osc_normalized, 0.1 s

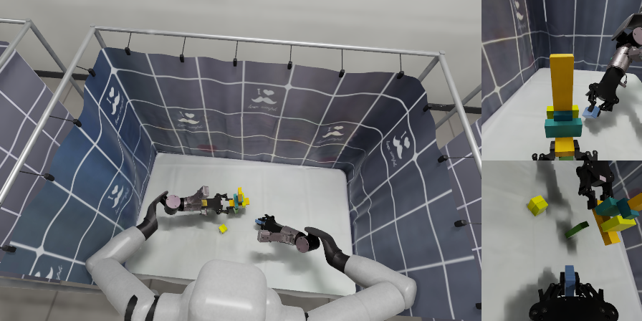R 379 -92 68, 41 69 -59, 84 -5 53, 14. L 436 55 109, 23 -91 -34, -97 -25 0, 30. Camera 40 -15 1272, 47 3 -88, 10 -99 2

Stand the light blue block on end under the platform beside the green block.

[0.017, 0.022, -0.002, 0.084, 0.010, -0.087, 1.00, 0.000, 0.000, 0.000, 0.000, 0.000, 0.000, 1.00]
